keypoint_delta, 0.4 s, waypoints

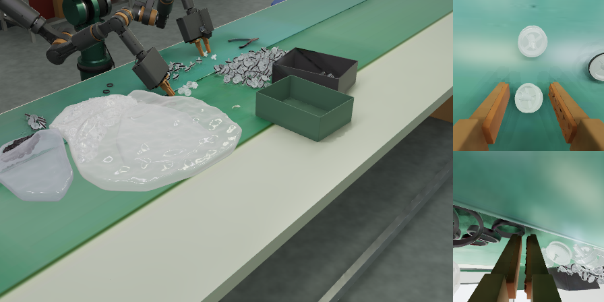R -183 817 1681, 58 81 -11, 18 0 98, 4. L -81 804 2013, 33 91 -25, -61 0 -79, 32. Camera 826, 0 53 85, 100 0 0

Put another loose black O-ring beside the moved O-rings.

R500501502499500493502500502 L500500500503500504497500497
